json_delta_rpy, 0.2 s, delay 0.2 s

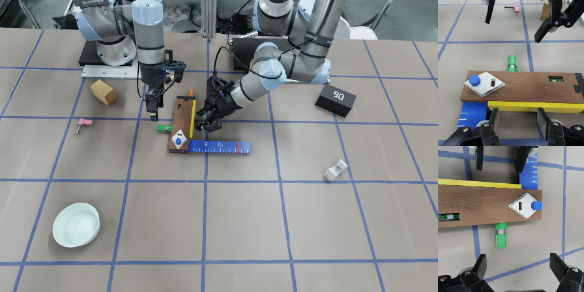R 357 -161 94, 39 -1 -92, 92 -4 39, 87. L 355 -26 56, 0 -67 -74, -100 1 0, 57. Camera 891 -2 803, -51 5 -86, 1 100 5

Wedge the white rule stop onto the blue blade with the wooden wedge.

{"right": {"position": {"x": -0.6, "y": -0.2, "z": -0.3}}, "left": {"position": {"x": -0.4, "y": 0.2, "z": -0.7}, "grip": 1.00}}
